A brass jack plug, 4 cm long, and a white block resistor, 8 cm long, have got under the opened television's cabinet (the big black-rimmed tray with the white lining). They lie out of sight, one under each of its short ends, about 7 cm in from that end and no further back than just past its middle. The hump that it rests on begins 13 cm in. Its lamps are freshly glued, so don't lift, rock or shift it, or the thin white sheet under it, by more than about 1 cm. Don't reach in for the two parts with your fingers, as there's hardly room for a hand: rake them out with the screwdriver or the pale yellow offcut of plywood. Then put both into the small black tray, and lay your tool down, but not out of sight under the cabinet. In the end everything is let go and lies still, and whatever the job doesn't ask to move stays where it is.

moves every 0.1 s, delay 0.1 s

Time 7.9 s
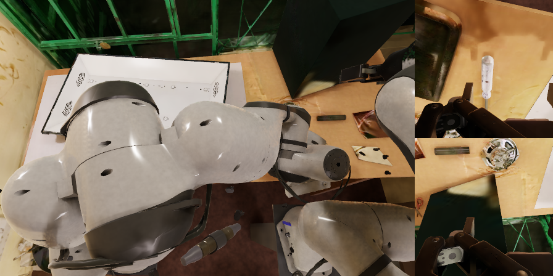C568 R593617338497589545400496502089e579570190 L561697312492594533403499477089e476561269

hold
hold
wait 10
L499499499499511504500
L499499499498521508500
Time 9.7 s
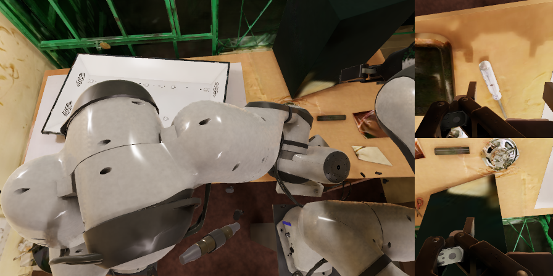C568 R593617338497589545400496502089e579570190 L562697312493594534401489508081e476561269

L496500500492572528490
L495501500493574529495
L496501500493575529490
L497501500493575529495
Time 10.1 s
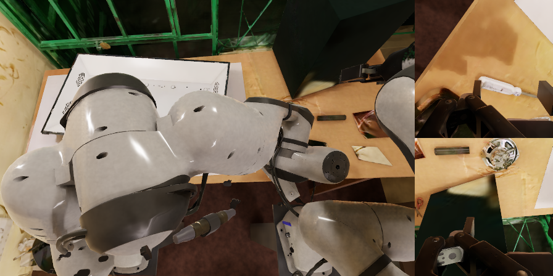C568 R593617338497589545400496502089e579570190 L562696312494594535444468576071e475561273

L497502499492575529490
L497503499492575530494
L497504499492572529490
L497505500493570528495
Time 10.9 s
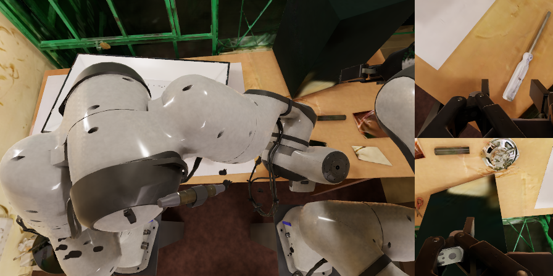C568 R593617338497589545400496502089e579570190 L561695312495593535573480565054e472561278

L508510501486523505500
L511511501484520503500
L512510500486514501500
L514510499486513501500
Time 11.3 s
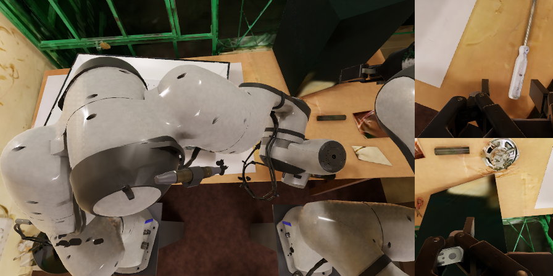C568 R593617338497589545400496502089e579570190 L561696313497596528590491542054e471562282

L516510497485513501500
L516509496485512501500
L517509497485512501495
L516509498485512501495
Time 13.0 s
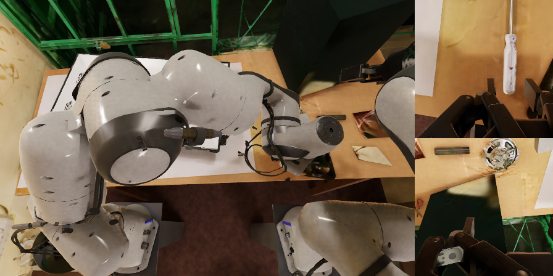C568 R593617338497589545400496502089e579570190 L566700313499599512597498522042e471567290

L508524501496499501500
L509519502
L509513503498500500493
L509509504499500499493
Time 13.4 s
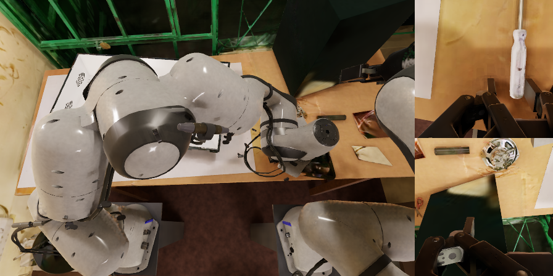C568 R593617338497589545400496502089e579570190 L565705312497600509597500523041e473570292

L509505504499500499487
L508503504499500499493
L507503504499499500468
L507503503499499500474
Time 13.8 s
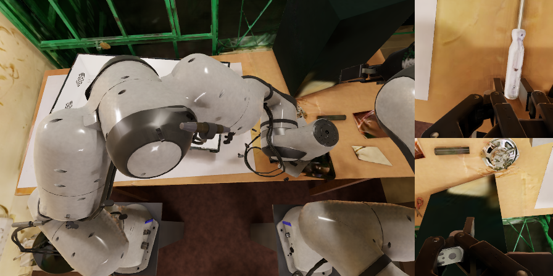C568 R593617338497589545400496502089e579570190 L566706312498600509597500523026e473571293

L506504503499500500476
L506504503499500500483
L506504503499499500483
L506504503499499500483
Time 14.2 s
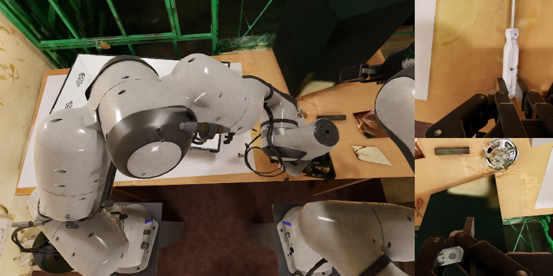C568 R593617338497589545400496502089e579570190 L566706312498600509597500523018e473571293

L506504503
L506504503
L506504503
L505504503
L503491502
L501479502
L495473509499496501490
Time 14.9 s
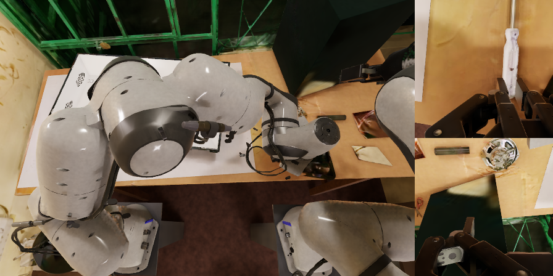C568 R593617338497589545400496502089e579570190 L567706313499600509597499523018e474572293

L487469515499492501490
L477473525498487502490
L470480532498483502490
L471487526498484502490
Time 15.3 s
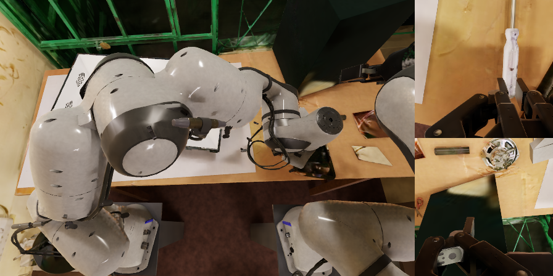C568 R593617338497589545400496502089e579570190 L567700319499599510595498531018e471570293

L470492527498483502490
L469494527497482502490
L471494525497483502490
L470493529498482501490
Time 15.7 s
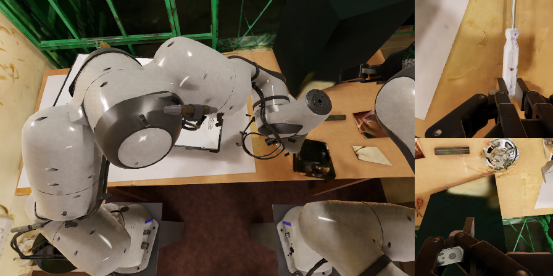C568 R593617338497589545400496502089e579570190 L561699329497600510590498544018e468569295

L471492532498480501490
L474491528498482501490
L476492530498481501490
L477493532498479501490
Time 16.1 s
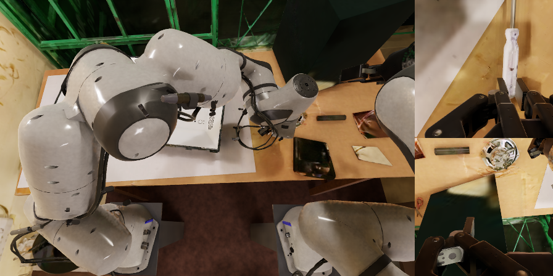C568 R593617338497589545400496502089e579570190 L554700342496600509579498561018e466569298

L482494525497482501490
L485496528497481501490
L487499531497478501490
L492501523496483501490
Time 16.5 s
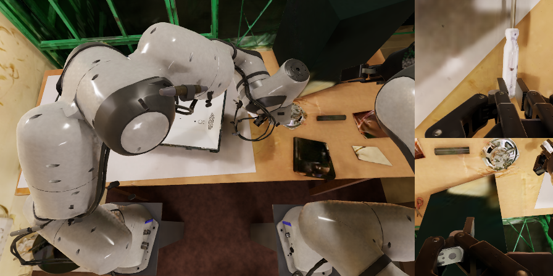C568 R593617338497589545400496502089e579570190 L549698352494599509566497575018e464569300

L495504526496481500490
L498507529496479500490
L500508535496475500490
L501509539496474500490
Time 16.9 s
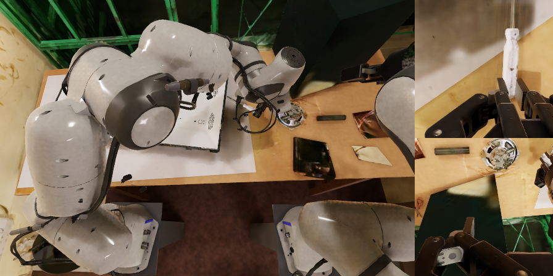C568 R593617338497589545400496502089e579570190 L547699361493599508553497585018e465572302

L503509538496474500490
L505509534496476500490
L506508526496481499490
L507507520496484499490
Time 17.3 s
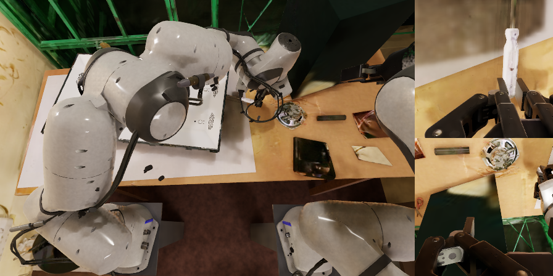C568 R593617338497589545400496502089e579570190 L546701375491599506528496596018e467580307

L506506516496486499490
L504504513495488500490
L503503510495490500490
L503503507496491500490
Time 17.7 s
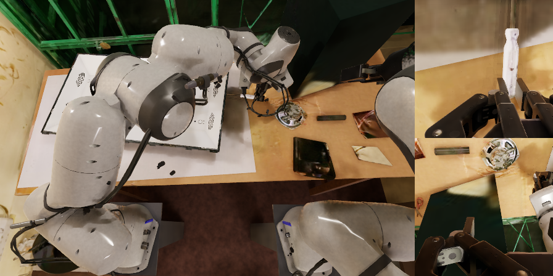C568 R593617338497589545400496502089e579570190 L547702382491599505515497599018e469585310

L503502503496493500490
L503503502496494500490
L502502502496494499490
L501502503496493499490
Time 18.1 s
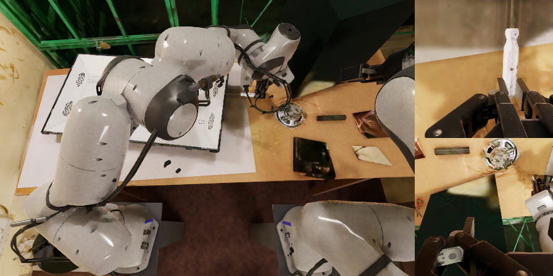C568 R593617338497589545400496502089e579570190 L547703385491599504509496600018e470588311

L500502502496494499490
L500502499496496500490
L501501497495497500490
L501501495495498500490
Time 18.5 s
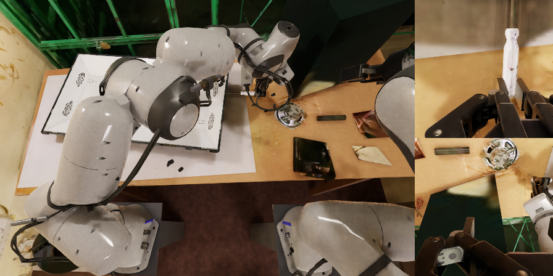C568 R593617338497589545400496502089e579570190 L547703387491599504505496600018e471590312

L501500494496498499490
L500501494496498499490
L500501494496498499490
L500501494496499499490
L500501494496499499490
L500500494496499499490
L500500494496499499490
L500500494496499499490
L500500494496499499490
L500500494496499499490
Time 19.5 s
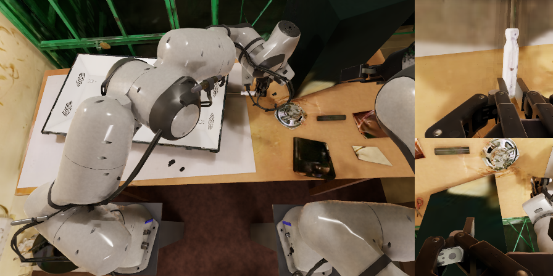C568 R593617338497589545400496502089e579570190 L548703387491600504504497600018e471590312

L499500495496499500490
L498500497
hold
hold
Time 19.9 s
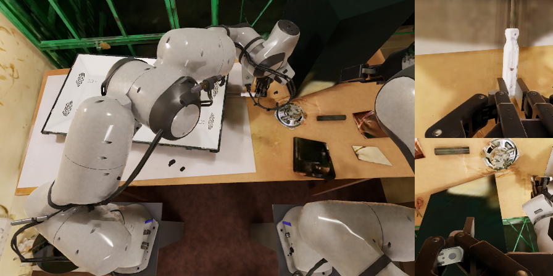C568 R593617338497589545400496502089e579570190 L548703386491600501502499600018e471590312

hold
hold
hold
hold
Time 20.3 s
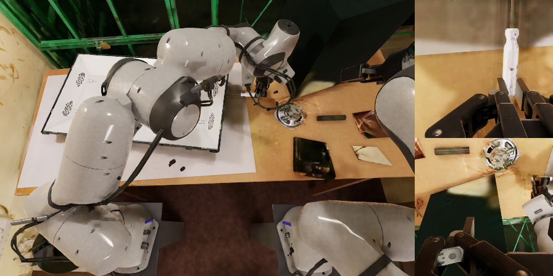C568 R593617338497589545400496502089e579570190 L548703386491600500502500600018e471591312

hold
hold
hold
hold
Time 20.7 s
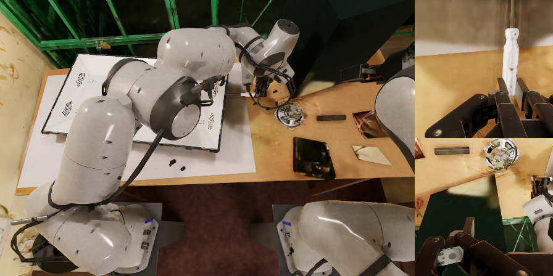C568 R593617338497589545400496502089e579570190 L548703386491600500503500600018e471591312

L490501500500500499490
L479503500
L468504500500500497490
L461504498501500496490
L457501495501500496490
L456498491501500496490
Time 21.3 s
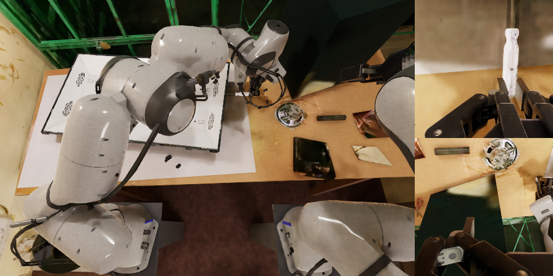C568 R593617338497589545400496502089e579570190 L542706388492600499503501600018e468590314

L460497484501501496490
L464498479500501496490
L474498468
L481498458
